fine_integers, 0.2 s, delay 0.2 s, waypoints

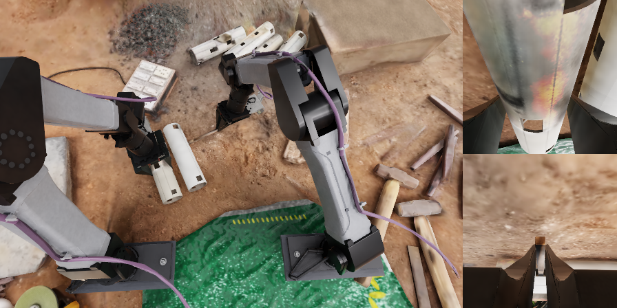R 398 16 34, -13 21 -97, -90 -43 2, 8. L 256 210 44, 0 -9 -100, 38 -92 9, 60. Camera 52 1 661, 36 -3 -93, -5 -100 1
39814,1566,3440,-25416,16113,3356,846,25646,20966,4377,29897,5976,-224,5957

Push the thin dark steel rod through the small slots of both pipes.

39817,1568,3444,-25409,16067,3359,0,26239,20642,4906,29608,6111,59,1882
